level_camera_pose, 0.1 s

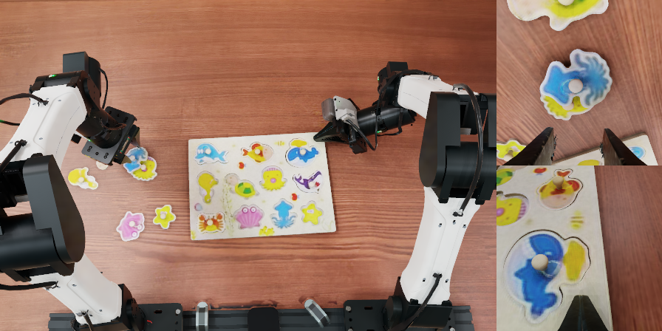R 146 859 363, -83 56 -7, -4 8 100, 0. L -250 808 314, 18 98 0, 41 -7 91, 32. Camera 880, -1 94 33, 100 1 0
R536715341417556493496508600000 L438702328518598500541493591032

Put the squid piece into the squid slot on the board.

R538721338423562488496513599000 L436701332521598499544491590031
